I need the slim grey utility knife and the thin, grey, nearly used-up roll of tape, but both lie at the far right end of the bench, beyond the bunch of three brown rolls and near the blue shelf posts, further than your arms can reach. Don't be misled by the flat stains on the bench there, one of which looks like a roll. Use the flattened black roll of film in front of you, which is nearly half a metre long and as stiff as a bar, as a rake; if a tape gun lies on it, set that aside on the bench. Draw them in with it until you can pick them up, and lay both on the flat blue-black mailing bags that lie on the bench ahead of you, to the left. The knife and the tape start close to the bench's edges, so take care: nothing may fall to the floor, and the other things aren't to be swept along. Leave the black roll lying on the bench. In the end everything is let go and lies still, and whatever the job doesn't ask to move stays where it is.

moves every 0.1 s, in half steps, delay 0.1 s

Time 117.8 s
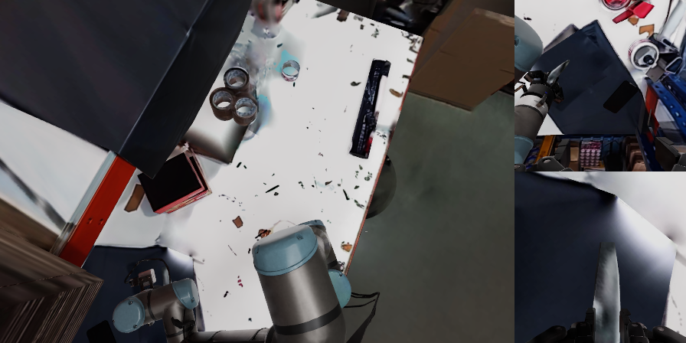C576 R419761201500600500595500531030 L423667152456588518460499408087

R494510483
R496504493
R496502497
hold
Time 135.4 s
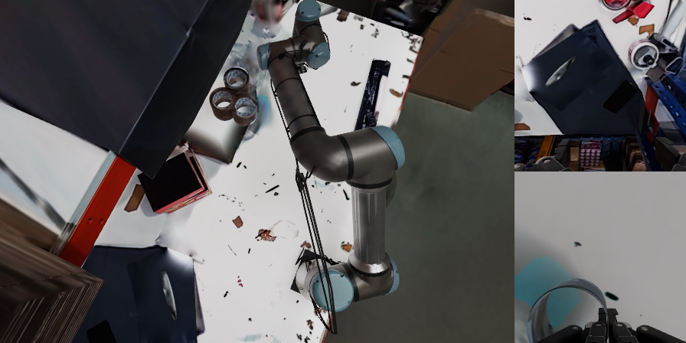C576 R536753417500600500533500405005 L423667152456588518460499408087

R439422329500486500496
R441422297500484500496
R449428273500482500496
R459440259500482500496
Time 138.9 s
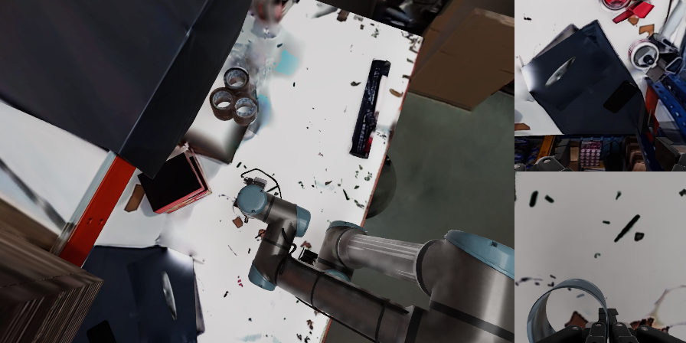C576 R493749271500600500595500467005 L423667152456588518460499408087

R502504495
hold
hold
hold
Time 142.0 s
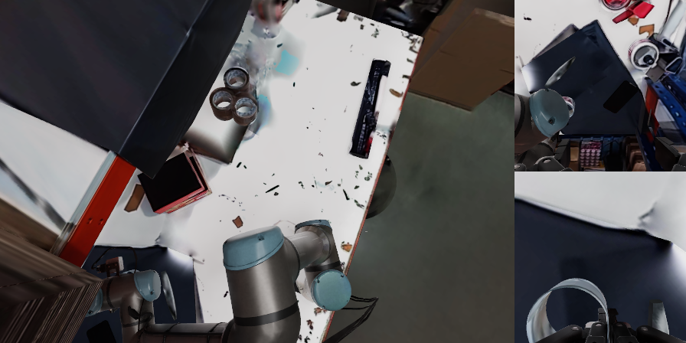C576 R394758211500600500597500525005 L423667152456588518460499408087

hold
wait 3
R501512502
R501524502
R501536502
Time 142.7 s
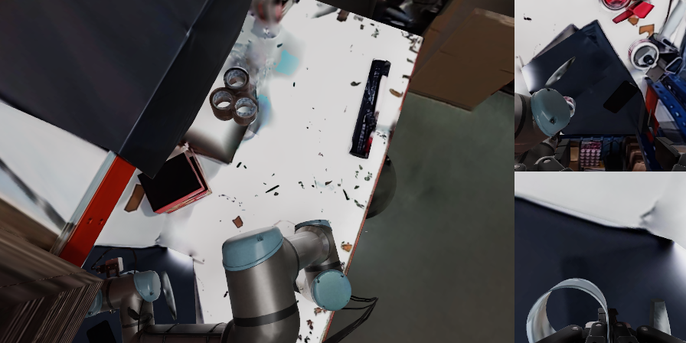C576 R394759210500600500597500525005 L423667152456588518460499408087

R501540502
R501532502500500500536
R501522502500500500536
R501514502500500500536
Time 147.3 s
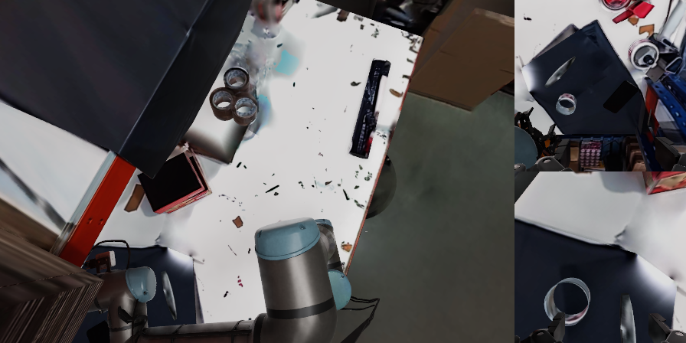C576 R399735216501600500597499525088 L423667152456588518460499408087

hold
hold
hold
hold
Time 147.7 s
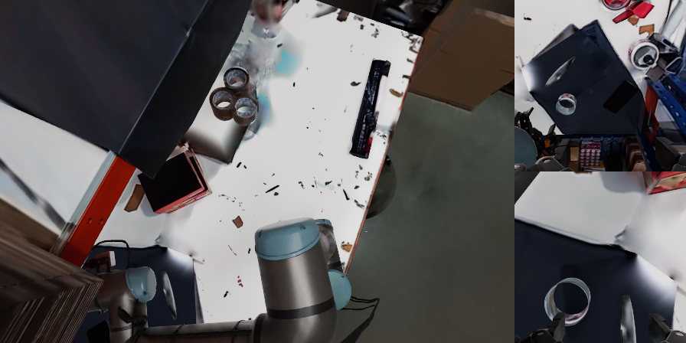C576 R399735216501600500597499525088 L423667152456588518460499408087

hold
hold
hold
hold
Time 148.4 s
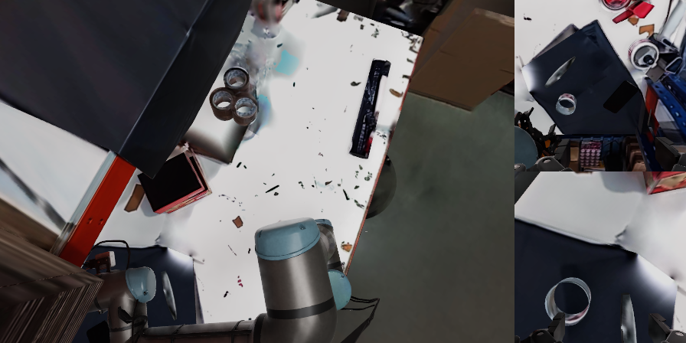C576 R399735216500600500597500525088 L423667152456588518460499408087

done
